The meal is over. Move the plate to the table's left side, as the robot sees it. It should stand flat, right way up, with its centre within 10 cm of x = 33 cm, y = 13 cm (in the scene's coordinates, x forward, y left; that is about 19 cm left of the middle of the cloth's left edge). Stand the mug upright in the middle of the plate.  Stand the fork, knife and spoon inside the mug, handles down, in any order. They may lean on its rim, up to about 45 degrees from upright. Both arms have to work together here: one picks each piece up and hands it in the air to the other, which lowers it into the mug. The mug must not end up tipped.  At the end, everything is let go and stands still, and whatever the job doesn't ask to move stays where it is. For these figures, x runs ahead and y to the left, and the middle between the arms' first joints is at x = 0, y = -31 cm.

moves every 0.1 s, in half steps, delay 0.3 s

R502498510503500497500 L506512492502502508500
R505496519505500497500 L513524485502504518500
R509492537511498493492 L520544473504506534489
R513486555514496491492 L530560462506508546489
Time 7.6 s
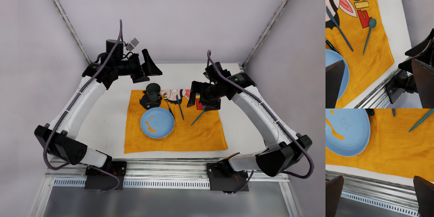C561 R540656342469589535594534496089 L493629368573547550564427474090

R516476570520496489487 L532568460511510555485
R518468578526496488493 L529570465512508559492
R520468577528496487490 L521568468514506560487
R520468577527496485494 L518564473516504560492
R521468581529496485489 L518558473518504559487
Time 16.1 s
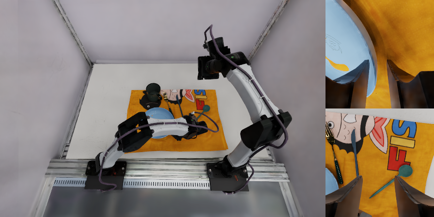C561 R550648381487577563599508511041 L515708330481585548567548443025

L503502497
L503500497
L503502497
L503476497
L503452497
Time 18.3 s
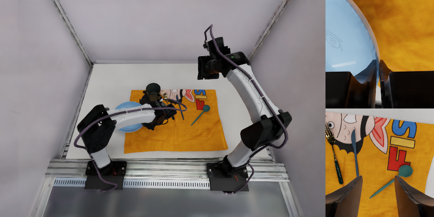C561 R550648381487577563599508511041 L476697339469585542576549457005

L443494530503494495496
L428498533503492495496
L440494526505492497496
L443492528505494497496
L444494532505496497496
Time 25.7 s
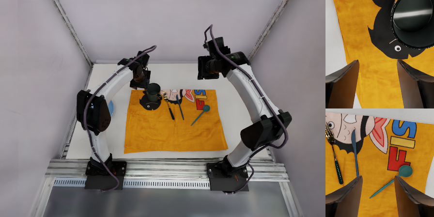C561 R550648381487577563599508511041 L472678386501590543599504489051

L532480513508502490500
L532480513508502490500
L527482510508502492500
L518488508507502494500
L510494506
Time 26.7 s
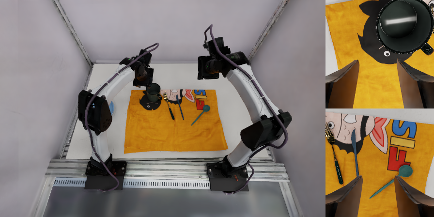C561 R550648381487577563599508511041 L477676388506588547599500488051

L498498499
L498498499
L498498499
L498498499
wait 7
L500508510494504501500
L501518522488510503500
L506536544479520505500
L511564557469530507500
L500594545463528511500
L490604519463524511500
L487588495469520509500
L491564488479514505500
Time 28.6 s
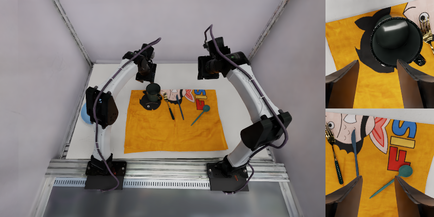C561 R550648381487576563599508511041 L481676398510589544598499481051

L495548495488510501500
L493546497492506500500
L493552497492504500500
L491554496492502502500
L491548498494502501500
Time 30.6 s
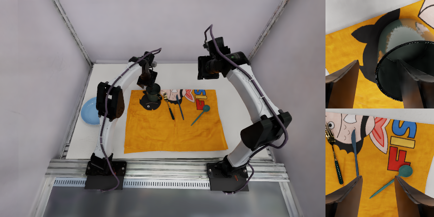C561 R550648381487576563599508511041 L479695400509594531596500472051

hold
hold
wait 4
L501498498500500500460
L501498498500500500460
L500498500500500500460
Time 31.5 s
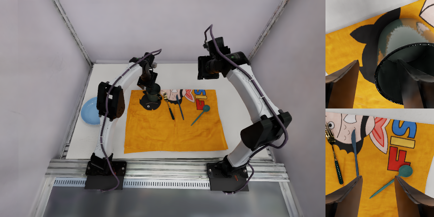C561 R550648381487576563599508511041 L479697399509595530596500472051

L500496500500500500487
L500496502500500500494
L500496502502500500495
L500496502502500500495
L500496502502500500495
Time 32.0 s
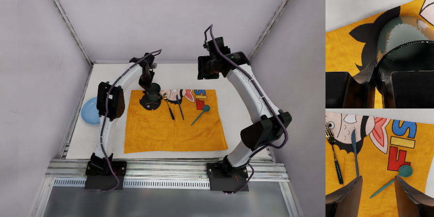C561 R550648381487576563599508511041 L479697399509595529596499472006

R496508499 L500470502
R491516496 L500446502
R487528495 L487418499
R482540492 L480396501
R482538492 L478406501505500497495
R483534496 L451428491
R487528497 L428442484505498497495
R489530496 L417448478507498496495
R488530494 L411438478513498495495
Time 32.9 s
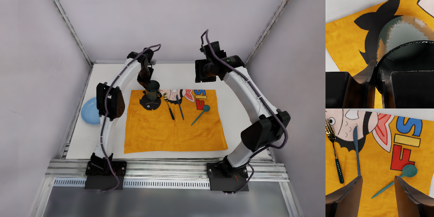C561 R547653380485577562599508513041 L477688397508596527596500472006

R489530496 L420430492521500491495
R489532498501506498500 L425432497524502490495
R494524499501506498500 L450442505522504491495
R493526497501506498500 L447450502521504491495
R493532497501506498500 L442456499521504491495
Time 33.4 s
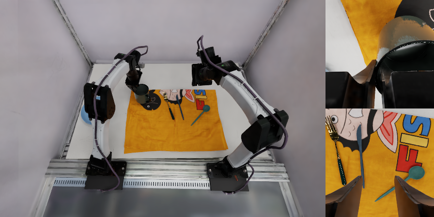C561 R544658379485577562599509513041 L459688390504598521597501476006

R492540494501506496500 L430458490519504492495
R497530495501506496500 L442454497519502492495
R495526497503506497500 L441450501521504493495
R495526497503506497500 L443454501521504493495
R493534496503506497500 L432460489519504494495
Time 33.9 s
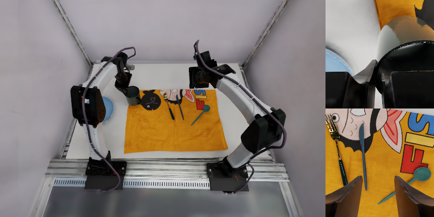C561 R541663378485578561599509513041 L446687385505598521598500478006

R495530495 L443460495517504494495
R495528495501506498504 L437458496519504495495
R495526497503506497500 L440458498519506495495
R493534496501506498500 L429462488517506494495
R497530495501506498500 L443462493517504494495
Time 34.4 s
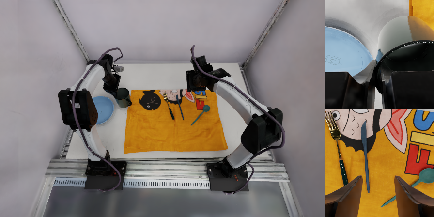C561 R539667377485577561599509513041 L432686381505597523598500481006

R495530495501506498500 L439462492518504496495
R495532497501506498500 L440466489516506496495
R492540494501506496500 L429466486516506496495
R497536495501506496500 L443466493516504496495
R495538495501506496500 L440466487516504498495
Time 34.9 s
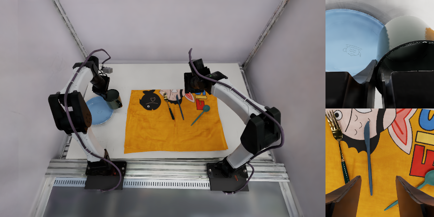C561 R536671377484577562599510513044 L419686377505597524598499482006

R495538497501506496500 L441466485516506498495
R493544496499506496500 L432468481516506496495
R497540495499506494500 L444466488516506498495
R495548495499506494500 L442482487514506499495
R495554495499506494500 L452494489514508499495
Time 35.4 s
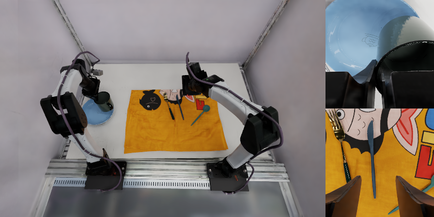C561 R534674376484576563599510513044 L406686373506597524599498484006

R494560493496506493500 L459500491514508497495
R495558495496506493500 L469510499514506499495
R497552497496506493500 L482512510514506499495
R501550496496506493500 L496516517514506499495
R503548495496506493500 L500516518514506499495
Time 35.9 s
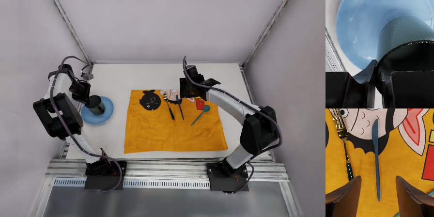C561 R531677375483575564598510514044 L394688367506597525599497485006

R505546495496506493500 L498514519514504499495
R505546495496506493500 L498512517512504499495
R507544494494506493500 L496508517512504499495
R507544494494506493500 L496508517512504497495
R507544494494506493500 L497512515512502497495
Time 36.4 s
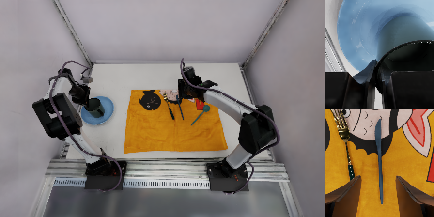C561 R529680375483575564598511514044 L393694367506596526599498484006

R506544492494506493500 L497512513509502496495
R506542492494504491500 L497508513509502496495
R508540492496504491500 L497500515509502496495
R509540494496504491500 L499498515510502498495
R511538493496506491500 L501498512507502496495
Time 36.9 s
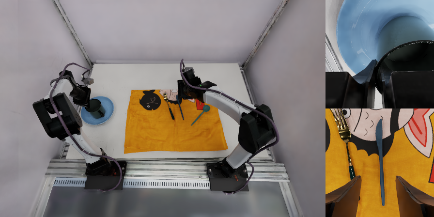C561 R529681375483575564598511513044 L392696367506596527599499483006

R511536493496506491500 L501498512507502496495
R511532493494504493500 L500498510505502497495
R507522496497504495500 L500498508
R504508499 L499500506
L501500504
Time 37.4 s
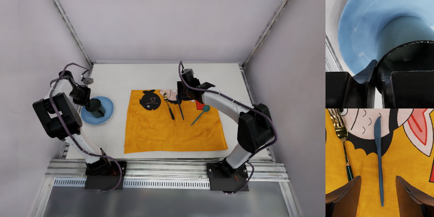C561 R529684375485576563599509512044 L392696368507595529599498483006

hold
hold
hold
hold
hold
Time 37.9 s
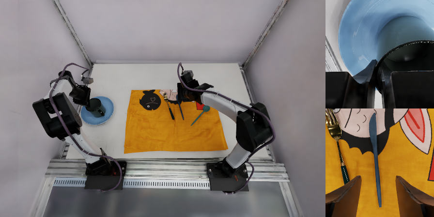C561 R530686374488577563599507510044 L392696369508595530598498482006

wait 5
L498498500500500502519
L498498500500500502519
L498498500500500502517
hold
hold
hold
hold
R501508494491498498500 L498476500
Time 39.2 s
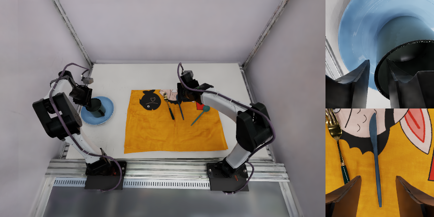C561 R530686374488577563599507510044 L392696369508595530598498482024

R499518488483496496500 L498454500
R499534478470494493500 L503426497504500501500
R497544470458490489500 L512408491508502498500
R497532476466492494500 L516426482505502497500
R499532469461492493500 L535428475515502494500
R502534463455490492500 L549436472526504490500
R498544464450490489500 L562438465534504488507
R501554461450490489500 L567444468538504487507
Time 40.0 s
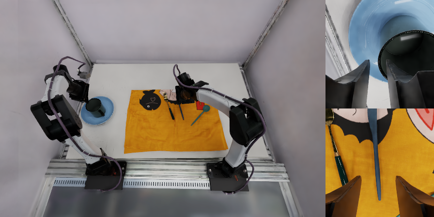C561 R529693371490586550599504512044 L392685370506593535598500482024

R510544463459490491500 L550460484532502488506
R511536469472492494500 L538474495526502488505
R509526484483494498500 L529488500518502490500
R505522495490496500500 L528496496514502489500
R505528497490498500500 L525492492514500491500
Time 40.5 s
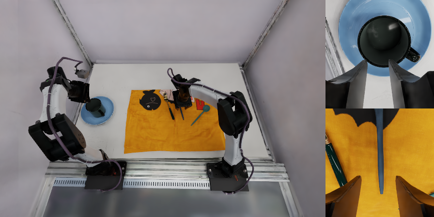C561 R528703365494596527599501516044 L400673365510585552598501480031

R505530497492498500500 L521488495513500493500
R506528499492498500500 L519490495513500493500
R507528496494498499500 L518494496511500493500
R507528496492498500500 L519500494508500492500
R509530494492498500500 L519498492508500492500
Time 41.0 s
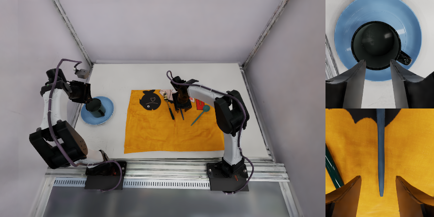C561 R528707364495597523599501517044 L403671364513580559598500478034

R509526496492498500500 L515498494506500492500
R509520496494498499500 L513500495505500495500
R509514496494498499500 L509502496503500495500
R509510496494498499500 L509506496503500495500
R509510496494498499500 L509506496503500493500
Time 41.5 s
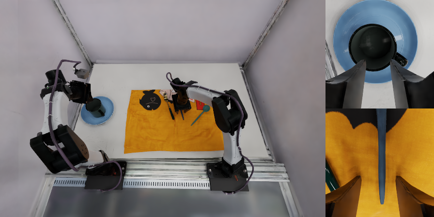C561 R528711364495597522599501517044 L405669364514577562598500478034

R509510494494498499500 L509506496503500493500
R509510494494498499500 L507504496
R509510494494498499500 L503502497
R509510494
R509510494
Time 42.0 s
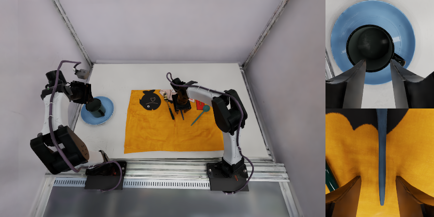C561 R528711364494597522598502517044 L406670364516576563597499477034

R509510494
R509510494
R509510494
R509510494495500497460
R509510496495500497460
R505510495495502497468
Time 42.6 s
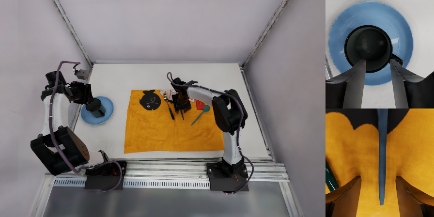C561 R528711364493597522598503518044 L406670363516576563597497478034

R498508490496500499494
R498508492496502499494
R498506492496500499494
R499482494 L516500498501500498500
R499456496 L533498499504502493500
R491432498503498503494 L561492498511506485500
R480408503512494507494 L584484501518508479500
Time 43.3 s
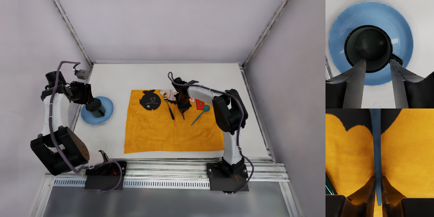C561 R530711365494597522598502518007 L406670363516576563597497478034

R467404508526488516494 L604480505523512474500
R453392511540482523494 L608478506524512472500
R443390513550476529494 L607476510524512470500
R440402514555474532494 L605476511524512470500
R437414521555472532494 L606474512524510470500
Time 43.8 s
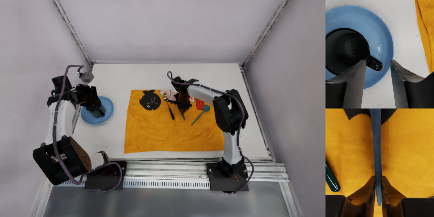C561 R529707363494598520598502520007 L417670361524570567596490475034

R436422525557472534494 L605474511526510469500
R433418528560472535494 L605472511526510469505
R429410531562472537494 L604470513526508469505
R425402532562472539494 L602468513526508469505
R424396534565472540494 L600466514526508469500
